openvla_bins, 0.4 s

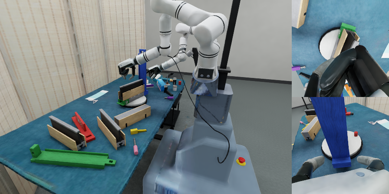R 20 -157 1227, -53 69 -49, -75 -12 65, 67, tips -4 83 136, -13 139 153, -15 87 76, -34 79 72, -51 80 66. L -117 -115 963, -2 78 62, -93 -24 27, 22, tips 1 94 120, 21 117 148, 21 87 84, 37 78 73, 54 80 67. Camera 486, -1 -92 -40

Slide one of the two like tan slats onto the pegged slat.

128 128 128 128 128 128 170 128 128 128 128 128 128 128 128 128 128 128 128 128 128 128 114 147 88 151 106 115 73 128 128 128 128 129 128 128 128 128 128 128 128 128 128 128
